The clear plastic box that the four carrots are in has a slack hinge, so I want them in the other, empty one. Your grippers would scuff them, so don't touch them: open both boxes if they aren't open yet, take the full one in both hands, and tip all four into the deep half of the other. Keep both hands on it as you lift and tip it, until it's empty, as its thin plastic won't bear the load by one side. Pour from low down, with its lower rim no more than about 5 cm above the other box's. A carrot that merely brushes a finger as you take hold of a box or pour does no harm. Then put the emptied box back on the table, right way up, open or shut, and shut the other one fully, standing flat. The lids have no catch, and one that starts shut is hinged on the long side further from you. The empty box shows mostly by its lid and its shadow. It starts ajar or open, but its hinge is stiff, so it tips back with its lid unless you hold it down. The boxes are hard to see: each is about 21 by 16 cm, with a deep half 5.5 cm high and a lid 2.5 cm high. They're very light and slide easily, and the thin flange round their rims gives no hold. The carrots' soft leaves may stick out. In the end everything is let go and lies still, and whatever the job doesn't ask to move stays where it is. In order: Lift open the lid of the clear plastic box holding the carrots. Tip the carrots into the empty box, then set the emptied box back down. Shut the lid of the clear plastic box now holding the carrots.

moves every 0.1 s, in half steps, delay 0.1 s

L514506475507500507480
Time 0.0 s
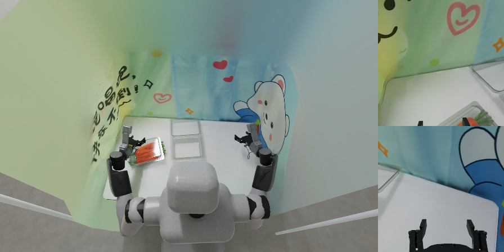C560 R580781397474558577595500531070e580772273 L418781390516560578598502479071e428769261

L529514452515502514480
L535524443511502512487
L537522441509500509477
L541516441511498509479
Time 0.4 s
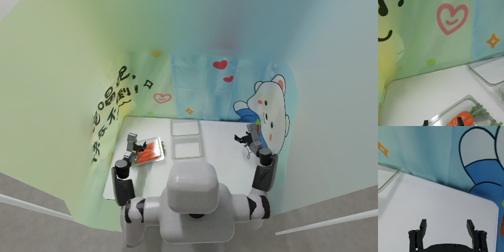C560 R580781397474558577595500531070e580772273 L423783381511553584597513479045e436768249

L542518442509498506486
L541520441508498501477
L542520438510496500479
L538524443507496500486e521448420
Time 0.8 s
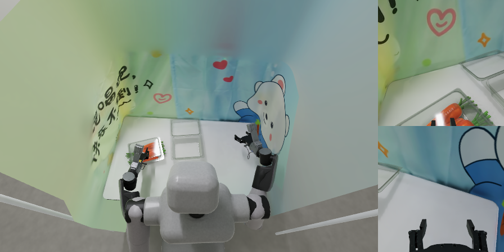C560 R580781397474558577595500531070e580772273 L431785370508545589597519482014e446762233

L532532442506494495491e506442426
L532540438507494493493
L528542443503492490500
L514552448501490487496e496458461
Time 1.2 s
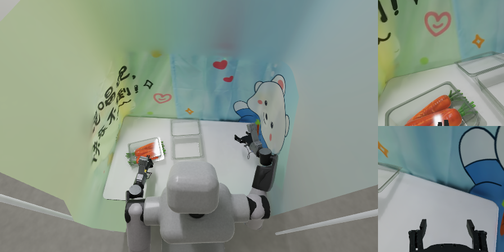C560 R580781397474558577595500531070e580772273 L436790360505540592598516488001e450752221

L504554455504490485500e475464469
L504560455502494489500
L505538472500498493500
L499530481498496494500e471490494
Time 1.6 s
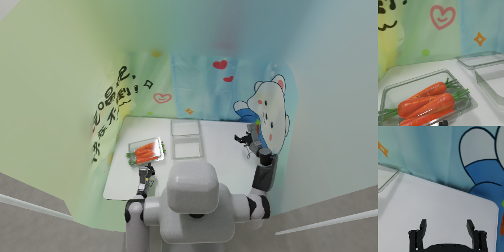C560 R580781397474558577595500531070e580772273 L437799352503537593599508493000e448747216

L495528486500496493500e462492495
L498534484498498494500
L498526487499498496500
L497520490502498496500e480496500
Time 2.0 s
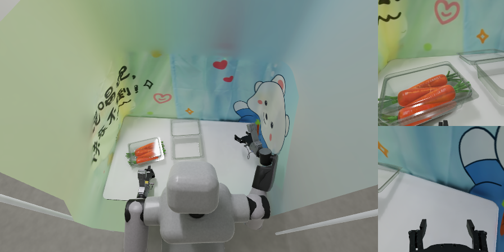C560 R580781397474558577595500531070e580772273 L435804350502537593600504496000e444746216

L497518490e474494499
L500518490498500497500
L499516491499498496500
L499514491
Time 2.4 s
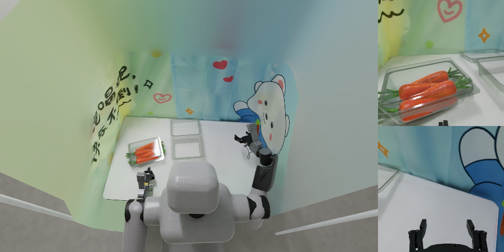C560 R580781397474558577595500531070e580772273 L435806349502536593600502498000e442746216

L500514493500498497500e486498501
L500506497e486498501
L503504498
hold
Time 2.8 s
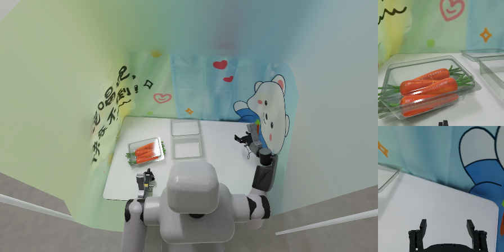C560 R580781397474558577595500531070e580772273 L434808348501535594600501499000e440746217

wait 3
L490506524
L480510551
L481500553
L486492539
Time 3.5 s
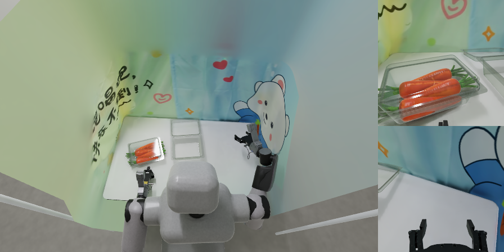C560 R580781397474558577595500531070e580772273 L432809354501536593600501499000e439749219

L492484520
L495476511
L497466507
L498464504
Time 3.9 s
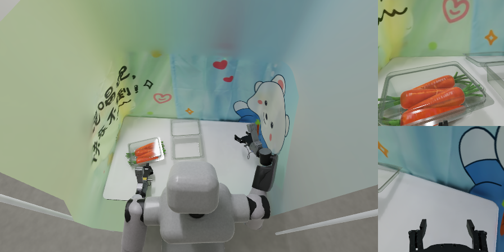C560 R580781397474558577595500531070e580772273 L432806357501536593600500499000e438751221

L495458511
L495458516
L488450531
L486442545
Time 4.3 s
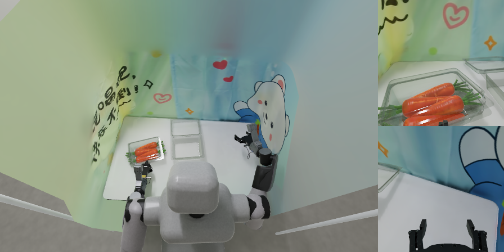C560 R580781397474558577595500531070e580772273 L431798360501537593600500498000e436751222

L482420560500500500500
L479408567498498501500
L477402578501496502500
L476408584501496502500
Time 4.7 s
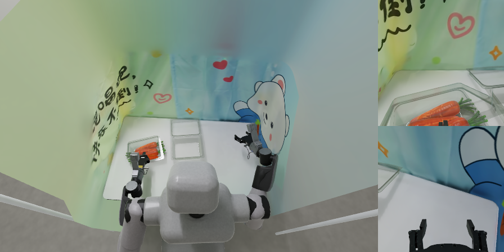C560 R580781397474558577595500531070e580772273 L427784371500540592600500500000e433757230

L477428581
L477444578501498502500
L477462571498496501500e491538590
L479468574e494532591
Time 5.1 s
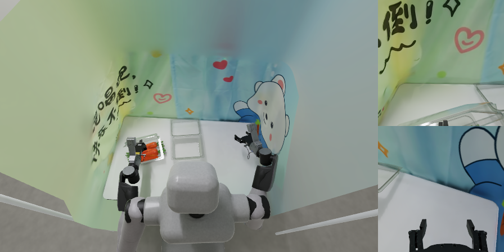C560 R580781397474558577595500531070e580772273 L423774386498541591600501502000e429765247

L481478576500496500500
L482484574
L481490576497498500500
L479500574497496500500
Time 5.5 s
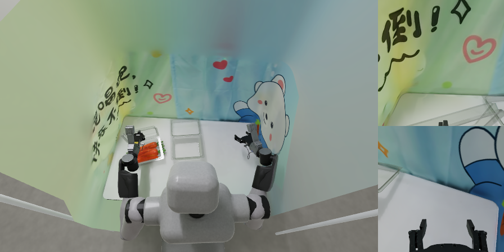C560 R580781397474558577595500531070e580772273 L419772400496543590600500504000e427769263

L480504568
L490502544497498500500
L490506534
L492510533
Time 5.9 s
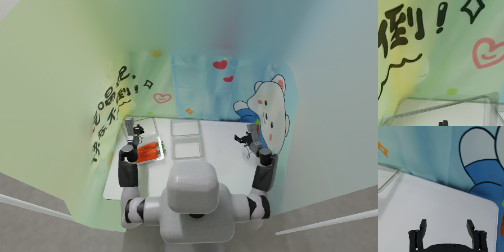C560 R580781397474558577595500531070e580772273 L416773410494544589600500506000e426770274

L491514531
L493510525500498500500
L495506521
L497504517
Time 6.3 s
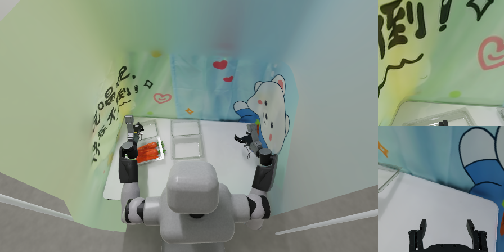C560 R580781397474558577595500531070e580772273 L414776415493545589600500507000e426769279

L499504516
L498504514497500500500
L498504514
L499504516
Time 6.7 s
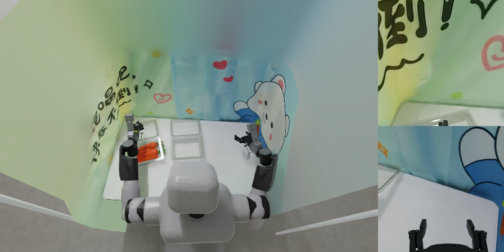C560 R580781397474558577595500531070e580772273 L414778417493546589600500507000e426769281

L500502510
L501498504
L500496503
hold
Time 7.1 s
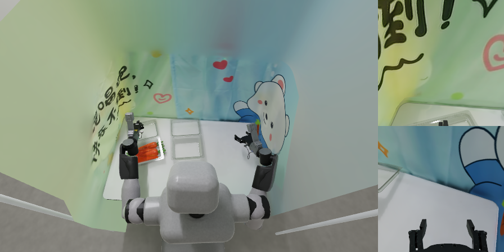C560 R580781397474558577595500531070e580772273 L414778418493546589600500507000e426769282

hold
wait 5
R473512497500504510500 L494500495498502497514
R445524493500508520500 L486502488493504493506
R430530492500508524500 L479502485491504491500
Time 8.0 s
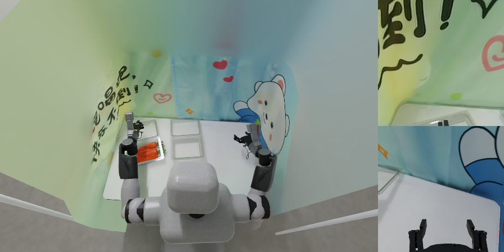C560 R576783396474556578596506528070e574773272 L413779417496548588600498505007e424768282

R428528493500508524491 L479498485491504491500
R426526494500508524491 L480500482491504491500
R426524494500508524493e445500475 L480500482491504491505
R426522497500506524492e458496476 L481504477491504491506
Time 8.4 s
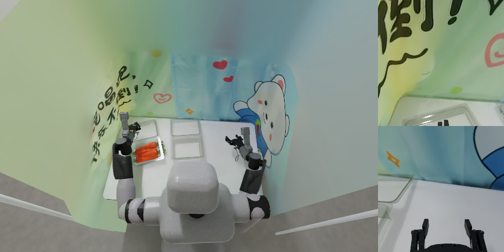C560 R562787396470551581595522522062e560774268 L410778414503553585600492502003e420767282

R426522497496506522494 L481506474491502491506
R424522501496506522500 L482508471490502493500
R422516505496506522493e461494491 L484508467490504493500e470486482
R421514507495506521493e474496492 L483508466490504493500e468484479
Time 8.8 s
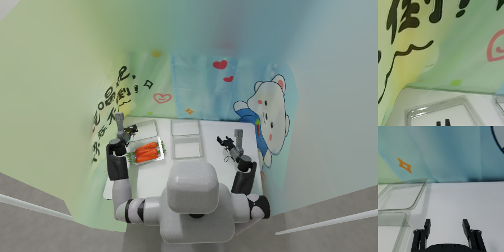C560 R548791396466547582591537517054e551773266 L407779409509558581599486500007e417765280

R423514506496504518495 L481510464490502493500
R421510510496502518492 L486510463490502493506
R421508510493500515493 L486510461490502493506
R422504512495500514495 L486510461490502493500
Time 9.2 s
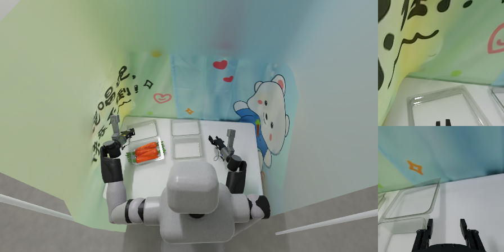C560 R534793398463546581587548513043e547773266 L405781402513563577598480499012e412762276

R422498515494500512492 L486512461490500493500e472482471
R423498516491498509493 L486512461490500493500e469480471
R421494517493498507495 L484514457489500495500
R423492516492496506492 L490514458488500494506
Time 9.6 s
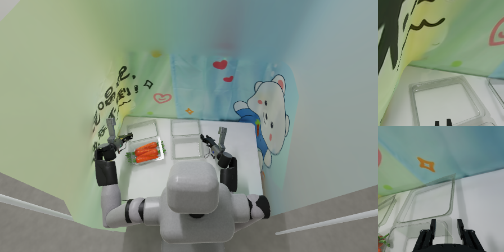C560 R519793401460547579583555509036e547773270 L402783395517567572597475500012e407760272

R422492515491494504492 L491514460488500494506
R424490518491494501495 L489512461488500494500e475478472
R423492513489492498495 L491514460488500494500e471474469
R421490510488490497495 L487516458488498497500
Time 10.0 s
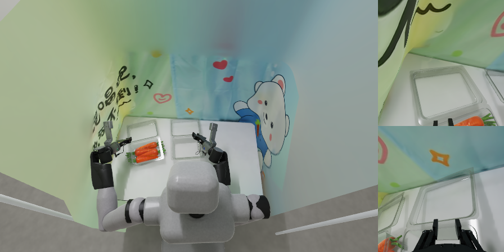C560 R504793403457553573582556507028e546773278 L401785388521572567596470501018e404757267

R422488512489490495500 L491516460489498495500
R421490507488488494500 L492516461489498495500e476474473
R421492503487484492500 L492518461486498495500e468464473
R425492502487484489500 L489518464486498498500
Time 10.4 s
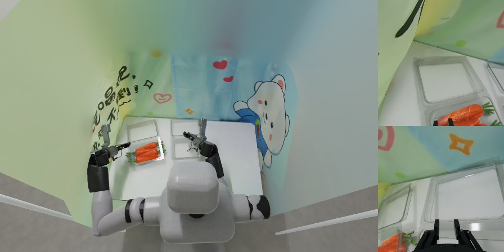C560 R489792404454562563584554508024e545772289 L400788380524575561594466505018e401753263

R430494499488484487500 L489518468486496498505
R426496494487484485500 L492520469485496496505
R436498494488486487500 L493518473488496497500e476468488
R437500491489484485500 L494520475485496496500
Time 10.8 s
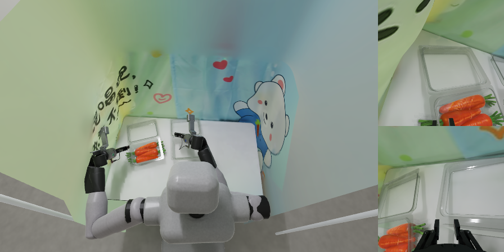C560 R475793402454572551587547512024e544768302 L399791375524580556593464510022e396748261

R434504484487482482500 L495524476483496497500
R446502487491484487500 L498518484488496497500
R455504488492486486500 L500514493489496498500e479472508
R454510481488486484500e502458565 L499514496488496497500e475468513
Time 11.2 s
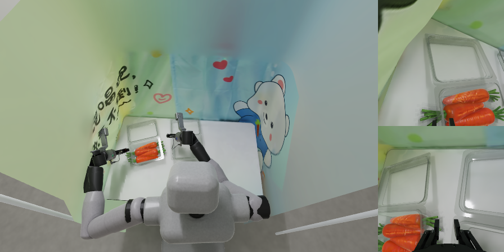C560 R464795398456581539590541517024e543762314 L399794372525584549591463517022e393744261

R456508483491486484500e502454565 L495514496487496499500
R482502498497492490500 L497508500493498500500
R486504498497494492500 L501504502496498501500e476462508
R481508491494494492500 L501506502494498499500e470450509
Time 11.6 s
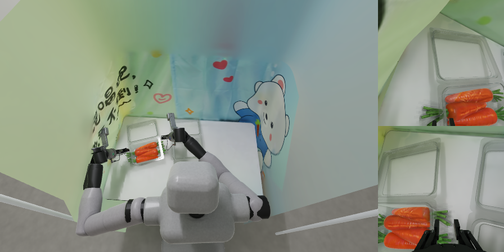C560 R458796395459586531591535521024e543756323 L399795373525585545590462521022e390739264

R477504489495492494500 L495512496491498501500
R484502495498494494500 L498510497493498500500
R486502495498496494500e503472528 L500502503e480462510
R488502497498496494500e503472528 L500502503497498500500e477450509
